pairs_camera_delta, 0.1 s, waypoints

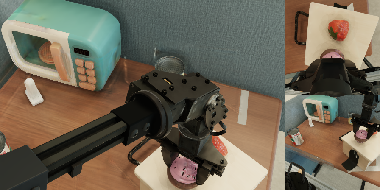R 63 100 499, 0 64 77, 83 43 -36, 39. Camera 596, 0 -64 -77

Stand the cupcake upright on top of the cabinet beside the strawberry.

position x=+2 y=+1 z=+1 rotation rx=-0.6 ry=-0.3 rz=+0.6 grip=-4
